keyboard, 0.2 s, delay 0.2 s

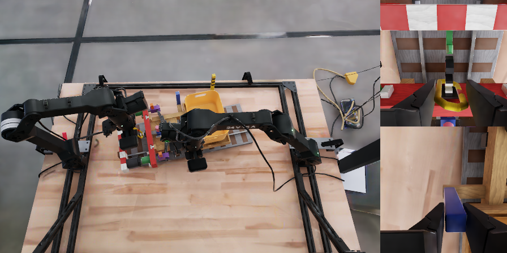R -8 882 312, -9 100 -2, -21 0 98, 16. L -225 880 393, 14 99 3, -21 0 98, 28. Camera 1017, -1 90 43, 100 1 0

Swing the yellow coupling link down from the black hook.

R> d1 x16 L> a5 f5 s2 l1 x4
